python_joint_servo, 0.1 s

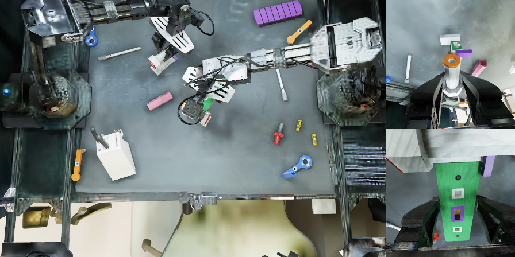R joints -1 25 -2 -1 68 -58, 9 -17 57, 2 -2 -100, 51 86 -1, 54. L joints 23 22 -1 -7 88 -18, 123 127 85, -24 27 -93, -74 -67 0, 21. Camera -291 28 1039, 18 1 -98, -1 -100 -1
right.servo_j([-0.009, 0.430, -0.041, -0.025, 1.181, -1.013])
right.gripper.move(0.054)
left.servo_j([0.404, 0.389, -0.017, -0.114, 1.528, -0.322])
left.gripper.move(0.021)

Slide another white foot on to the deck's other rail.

right.servo_j([0.007, 0.429, -0.051, -0.018, 1.170, -1.198])
right.gripper.move(0.013)
left.servo_j([0.362, 0.418, -0.102, -0.056, 1.569, -0.168])
left.gripper.move(0.000)
